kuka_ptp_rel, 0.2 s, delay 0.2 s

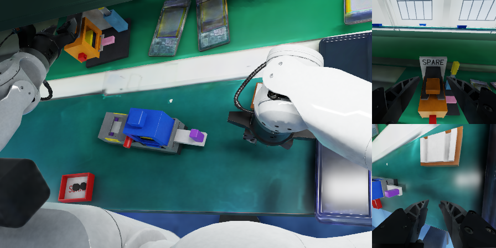R joints -52 -31 26 -124 147 27 -61, 278 -70 59, 2 43 -90, -8 -90 -43, 27. L joints 89 -22 -76 -100 -76 13 26, 542 441 157, 89 16 -43, 18 -98 1, 57. Camera 19 -339 817, 32 48 -82, 17 -88 -45

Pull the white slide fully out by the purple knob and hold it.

R: GRIP(27.0)
L: PTP_REL {A1 0.12, A2 -0.04, A3 -0.05, A4 0.00, A5 0.08, A6 -0.07, A7 -0.04}
L: GRIP(78.8)
